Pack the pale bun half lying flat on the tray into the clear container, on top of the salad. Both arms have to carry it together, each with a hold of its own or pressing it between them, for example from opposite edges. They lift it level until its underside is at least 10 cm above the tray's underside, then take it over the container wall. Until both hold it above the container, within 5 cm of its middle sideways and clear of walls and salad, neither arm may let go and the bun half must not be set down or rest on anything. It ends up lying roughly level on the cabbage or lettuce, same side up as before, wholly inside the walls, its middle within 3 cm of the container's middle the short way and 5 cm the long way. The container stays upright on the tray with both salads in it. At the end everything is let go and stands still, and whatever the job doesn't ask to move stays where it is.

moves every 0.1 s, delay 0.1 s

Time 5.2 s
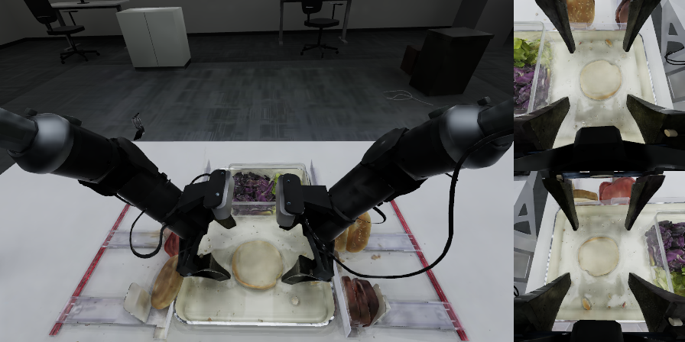C540 R510597312444583500503501600100 L486596314557582498498500400100

R498499503
R498500502
R498500502
R498500502
R498500502
R498499502
R499499502
R499499502
R499499502
R499499502
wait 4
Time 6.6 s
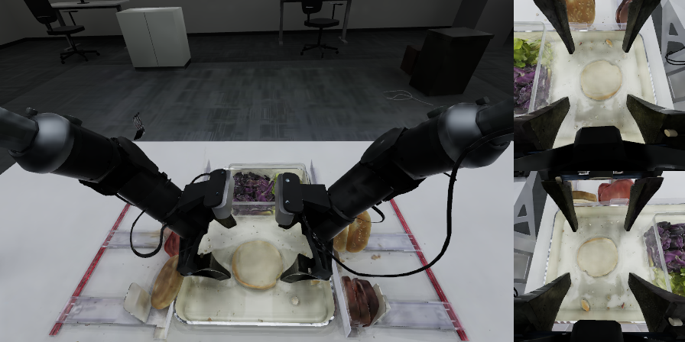C540 R510597312444583501503501600100 L486596315557582498498500400100

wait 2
R496507497 L506507496
R493513495500499499500 L511513493
R494513495 L510513494
R495514495 L507514495500500502500
R495514496 L505514496
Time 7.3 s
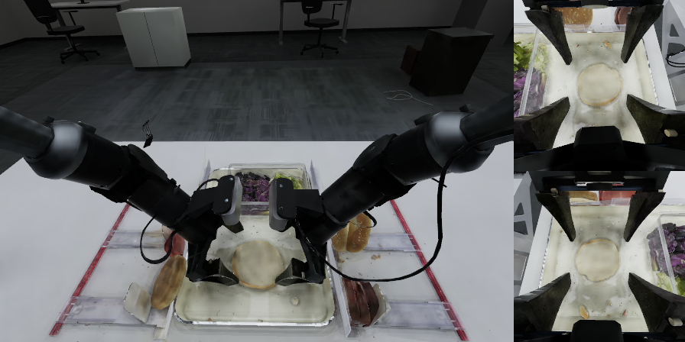C540 R507600312443582501502500600100 L489599313558582498497500400100

R495514496 L505514497
R496513496 L504512498
R497511496 L504511498
R498509496 L502508499
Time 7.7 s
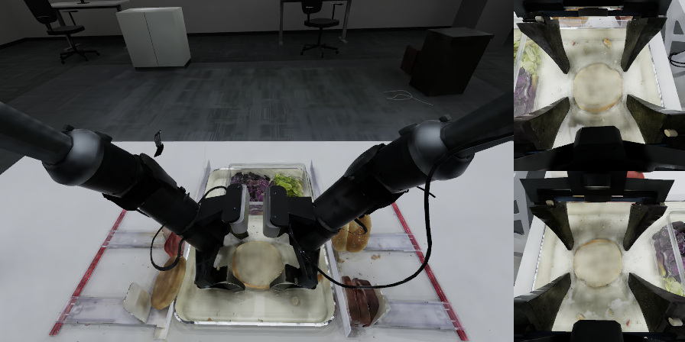C540 R505604312444583501502500600100 L492603312557582497497499400100

R498508496 L502508499
R498508497 L502508499
R497509497 L502509499
R498506498 L501507500
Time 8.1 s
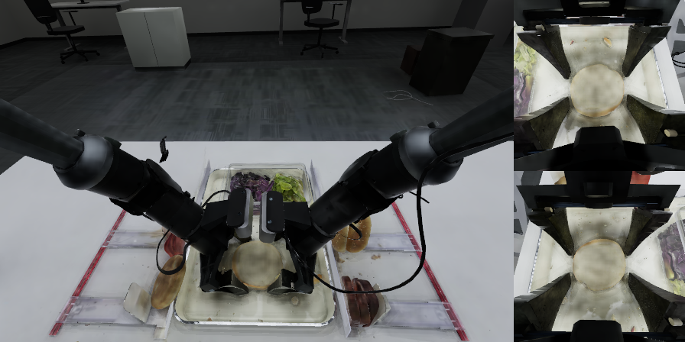C540 R504606311445583500502501600100 L493605312557582497497499400100

R499503499 L500504500
L498503500
L498503500
L498503500
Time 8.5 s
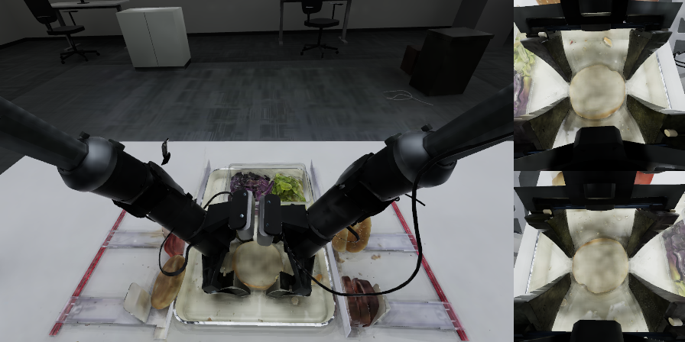C540 R504607311445584500502502600100 L493605312557582498497499400100

L498503500
L498503500
L498503500
L498503500
L498503500
R500501500500500500492 L498501500500499501492
R500502500500500500492 L498500500500499501492
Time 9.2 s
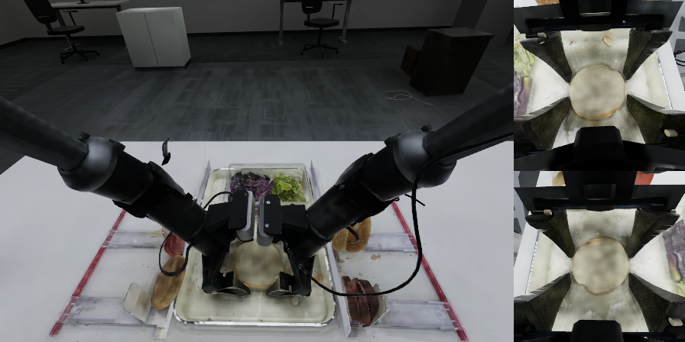C540 R504607311445584500502501600098 L493605312557582498496500400098

R500502500500500500484 L498500499500499501484
R500502499500500500484 L499500498499500500484
R500502499500500500484 L499500497499500500484
R500502497499500500484 L498500497499500500484
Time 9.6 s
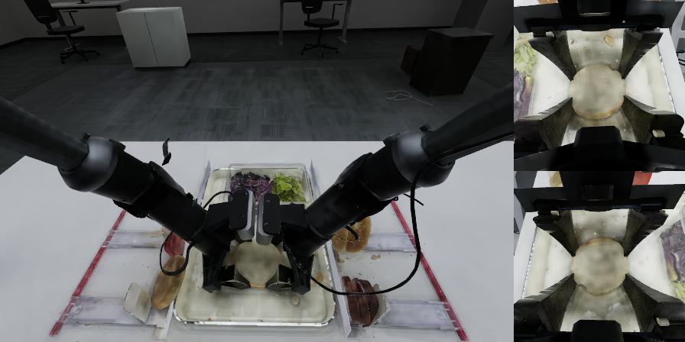C540 R504607311445584501502501600081 L493605313556583499497501400081

R501502497499500500484 L499500497499500500492
R501502497499500500492 L499500497499500500492
R501502497499500500492 L499500497499500500492
R500502497499500500492 L499500497
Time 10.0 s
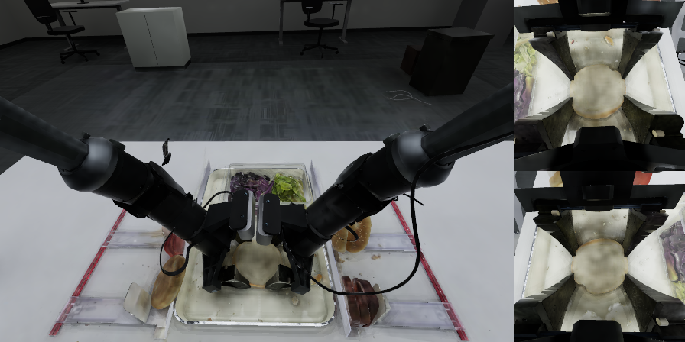C540 R504607311445584501502501600080 L493605313556583499497501400081

R501502497 L499500497
R501502497 L499500498
R500501497 L499500498
R500502497 L499500498
R500502497 L499500498
R500502497 L499500498
R500501497 L499500498
R500501497 L499500498
R501502497 L499500498
R501501497 L499500498
R501501497 L499500498
R501502498
R501502498
R501501498
R501501498
R501501498
R501502498
R501497498 L500495499
R501492498 L501491499
R501483499 L501482500
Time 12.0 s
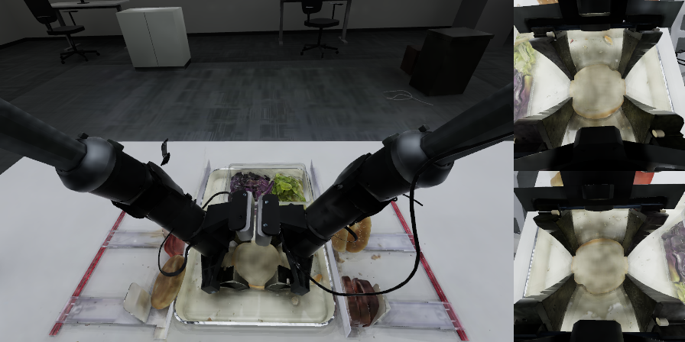C540 R503607311445584500502501600080 L493605312556583498497500400081

R502474501 L502473502
R501463503 L502462504
R502456504 L503455506
R502449506 L504448507
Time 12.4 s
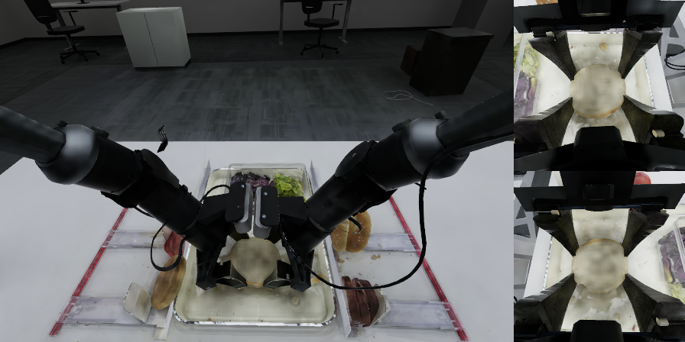C540 R503600309445584498502503600080 L492598310555583497497498400081

R502444506 L504443507
R501445515 L504443517
R501447524 L504446526
R501462535 L504460537
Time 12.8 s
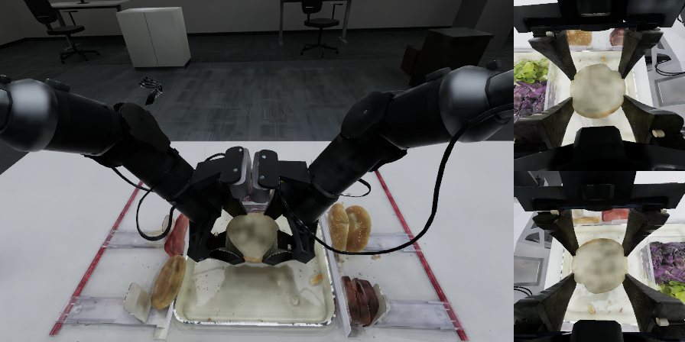C540 R502584312446584498502503600080 L492583313555583497497498400081

R501475541 L504473543
R501487536 L504485537
R501494537 L505492539
R501497540 L505494542
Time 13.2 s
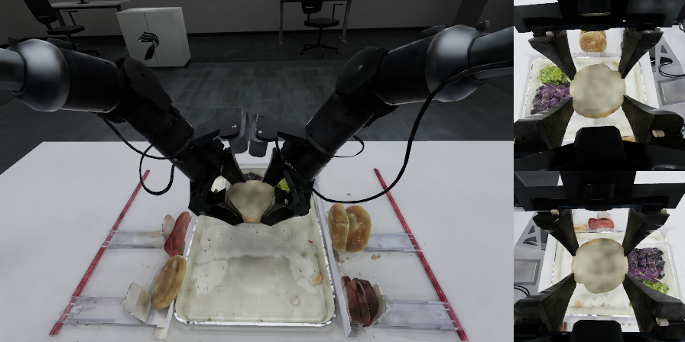C540 R502577324446584498502503600080 L492576325555583497497499400081

R501497537 L505495538
R501498538 L505496539
R501500541 L505497542
R502499536 L505497538
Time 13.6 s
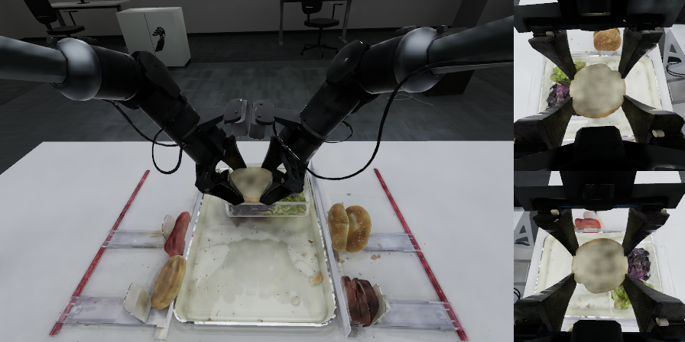C540 R502578336446584498502503600080 L491577337555584497497498400081

R502503537 L505501538
R502505537 L505503538
R501505534 L505503536
R502509526 L505506528
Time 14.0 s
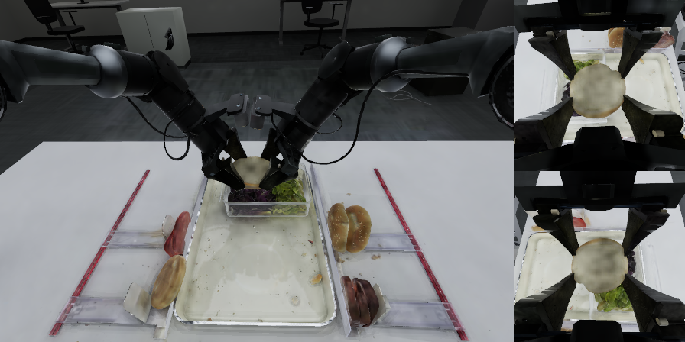C540 R502582349445584498502504600080 L491581350555583496497498400081

R502511518 L505508520
R502511514 L506509516503500498490
R502509512 L505507515503500498490
R502506512 L506503515504500498490
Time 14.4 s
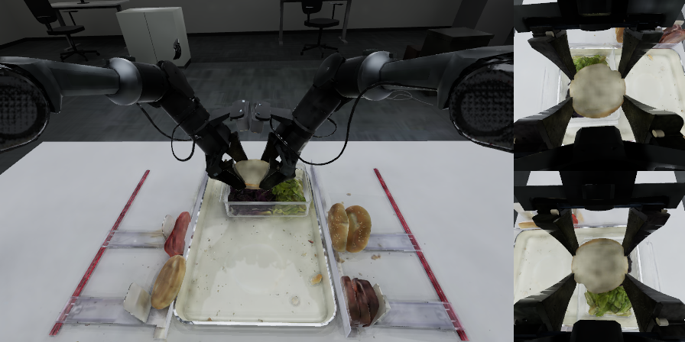C540 R502587351446584496502506600080 L491586353554584494497496400081

R502503511504500500490 L506501514505500498490
R502502510504500501490 L506500512505500497490
R502503509504500501490 L505500512505500497490
R502504508504500501490 L505501511505500497490
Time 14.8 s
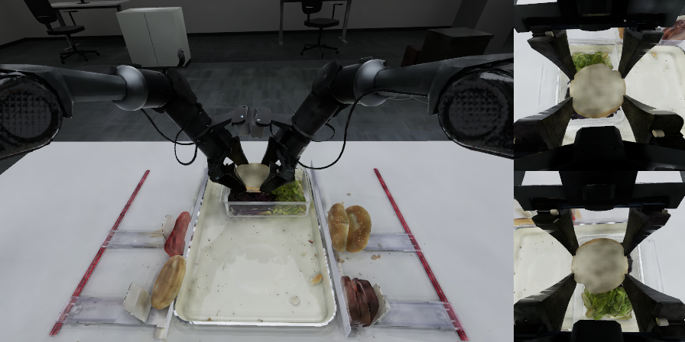C540 R502590352446584496502506600080 L491589354554584494497495400081

R502504508504500500490 L506501510505500497490
R502501507504500500490 L506499509505500497490
R502499506503500501490 L506497508504500497490
R502498505 L506495507504500497490
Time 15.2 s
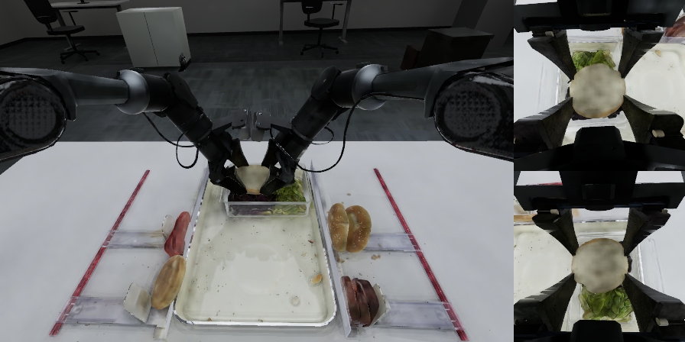C540 R502592353446584496502505600080 L491591355554584495497496400081

R502497505 L506495507504500498490
R502497505 L506494507504500498490
R502496505 L505494508504500497490
R502496505 L505494508504500497490
R502496505 L505494508504500498490
R502496505 L505494508504500498490
R502496505 L505494508504500497490
R502497505 L505494508504500497490
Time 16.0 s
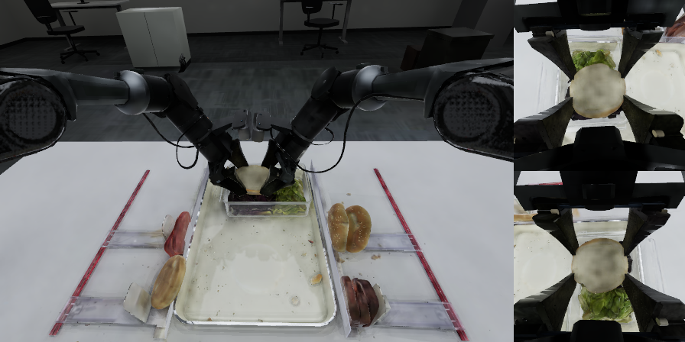C540 R502592353446584496501505600080 L491591355554584495497496400080

R502497505 L505494508504500498490
R501497504 L506494507504500498490
R501497503 L506494506503500497490
R501497503 L505494507503500498490
R501497503 L505494507504500498490
R501497503 L505494506503500497490
R501497503 L505494507503500497490
R501497503 L505494507503500498490
R501497503 L505494506503500498490
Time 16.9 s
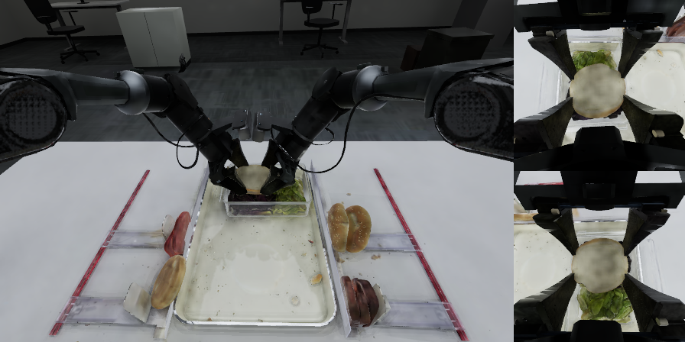C540 R502592354445584497501504600080 L491591355554584496497497400080

R501497503 L505494506503500498490
R501497502 L505494506503500498490
R501497502 L505494506503500498490
R501497503 L505494506503500498490
R501497503 L505494507503500498490
R501500502 L504497506503500498490
R501503502 L504500505503500498490
R501505501 L504502505502500498490
R501507500 L503505504
